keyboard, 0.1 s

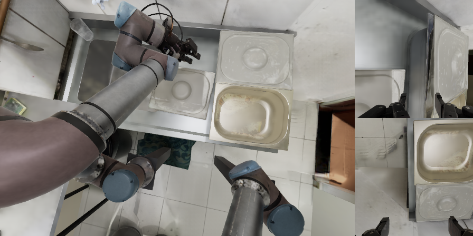R 430 334 76, 5 88 47, -99 -3 16, 88. L 23 584 327, 74 66 -14, 66 -75 -6, 46. Camera 752, -9 99 12, 100 9 0

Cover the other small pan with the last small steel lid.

L> a22 f6 s9 e1 z11
